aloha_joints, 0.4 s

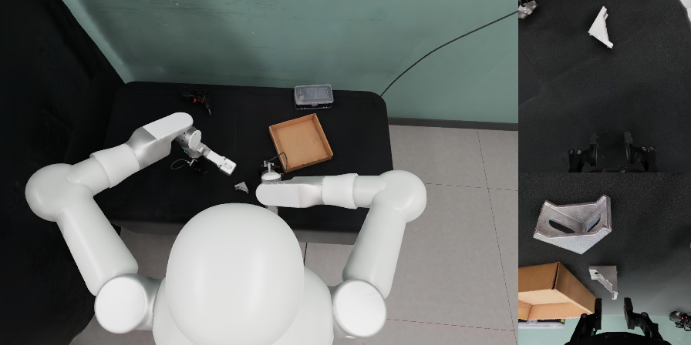R joints 88 23 -118 -101 -51 3 59, 468 -42 66, 58 7 -81, -12 99 -1, 27. L joints -102 38 121 -86 -21 14 -60, 454 179 101, 1 -11 -99, -90 43 -6, 33. Camera 38 -37 1153, 35 2 -94, 4 -100 -1
[-1.773, 0.671, 2.120, -1.496, -0.359, 0.243, -1.055, 0.47, 1.534, 0.407, -2.052, -1.768, -0.882, 0.054, 1.030, 0.39]

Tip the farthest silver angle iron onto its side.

[-1.772, 0.672, 2.120, -1.490, -0.361, 0.241, -1.057, 0.48, 1.530, 0.393, -2.048, -1.761, -0.878, 0.057, 1.034, 0.40]
